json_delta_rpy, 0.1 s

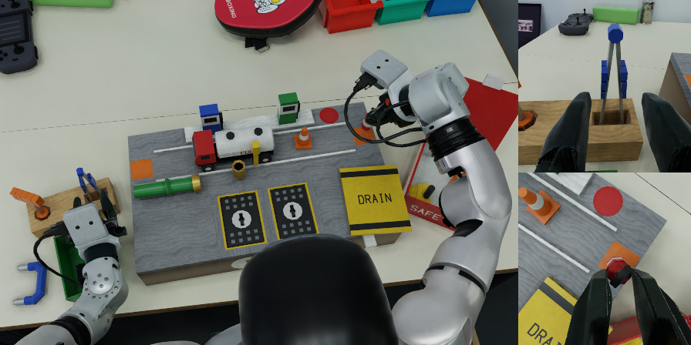R 389 -206 157, 37 29 -88, 59 -81 -2, 17. L 330 287 97, 97 20 -14, 20 -98 1, 36. Camera -55 55 849, 46 -7 -88, -14 -99 0

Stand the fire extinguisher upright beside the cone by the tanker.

{"right": {"position": {"x": 4.9, "y": 5.7, "z": -0.1}, "rotation": {"roll": 0.3, "pitch": -0.1, "yaw": -0.9}, "grip": 0.04}, "left": {"grip": 0.44}}
